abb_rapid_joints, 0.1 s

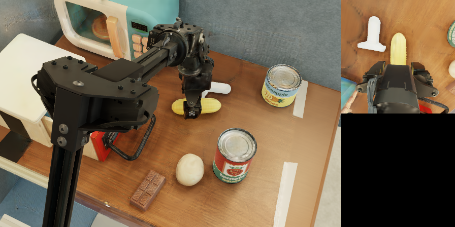R joints 1 33 -4 -3 60 62, 388 1 31, 2 0 -100, -86 -50 -1, 48. Camera 8 -147 593, 50 25 -83, 44 -90 0
MoveAbsJ [1.5,33.3,-4.2,-2.7,60.5,61.6], vmax, fine, tool0;
g_MoveTo 48.0;

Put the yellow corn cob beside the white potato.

MoveAbsJ [1.5,34.2,-2.5,-2.8,57.4,62.2], vmax, fine, tool0;
g_MoveTo 48.3;
